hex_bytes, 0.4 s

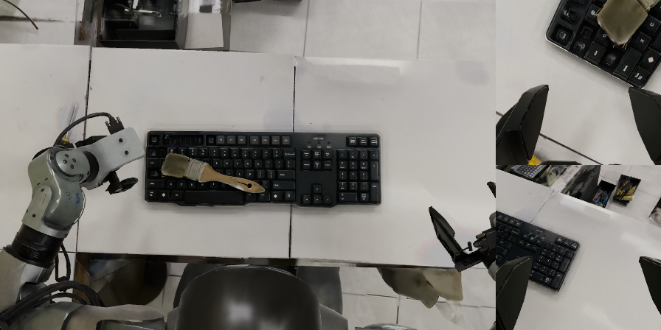R 288 636 2, -31 58 75, 93 1 37, 82. L -219 797 69, 32 94 14, 42 -1 -91, 64. Camera 878, -1 100 8, 100 1 0

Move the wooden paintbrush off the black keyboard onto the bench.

800800800800800800000B6996B9186037F8D91389
